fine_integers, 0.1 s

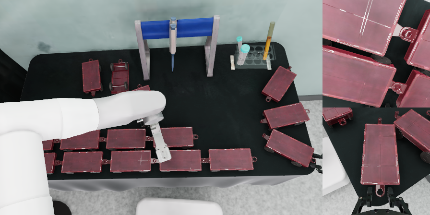R 311 -477 42, 34 62 -71, 88 -48 1, 30. L 442 113 35, 17 7 -98, -38 92 0, 31. Camera 142 2 886, 39 8 -92, 5 -100 -7
31069,-47677,4165,-22294,-13315,-9224,3033,44189,11268,3466,-5756,29065,551,3118

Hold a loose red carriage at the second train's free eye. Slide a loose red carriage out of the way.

31170,-47461,3660,-22251,-13314,-9258,3134,44169,11247,3456,-5742,29075,547,3166
